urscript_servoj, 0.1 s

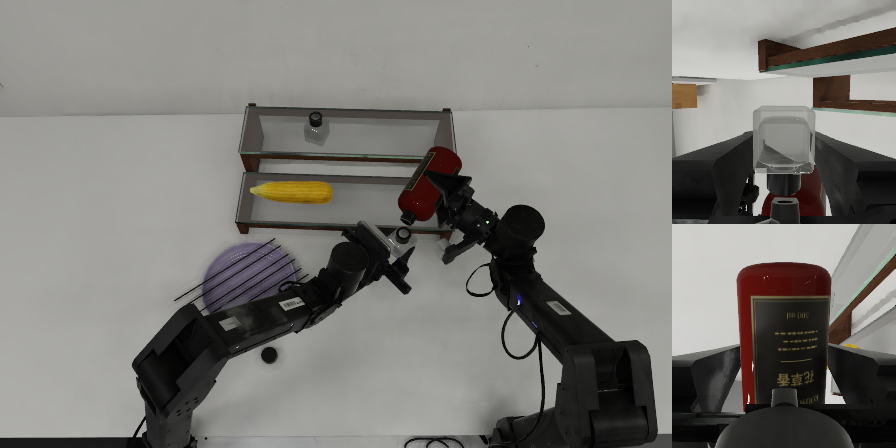R joints 4 91 47 46 -41 -100, 438 -166 219, 70 71 3, 14 -10 -99, 69. L joints -49 112 66 29 0 0, 368 -123 116, 63 -72 -31, 75 66 0, 44. Camera -10 -7 906, 47 1 -88, -1 -100 -2
servoj([0.0756, 1.5843, 0.8241, 0.8050, -0.7195, -1.7383]) # right
rq_move(54) # right
servoj([-0.8511, 1.9545, 1.1475, 0.5043, -0.0033, 0.0077]) # left
rq_move(126) # left

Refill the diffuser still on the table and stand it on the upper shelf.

servoj([0.0651, 1.5931, 0.8433, 0.7562, -0.7353, -1.6216]) # right
rq_move(173) # right
rq_move(255) # left
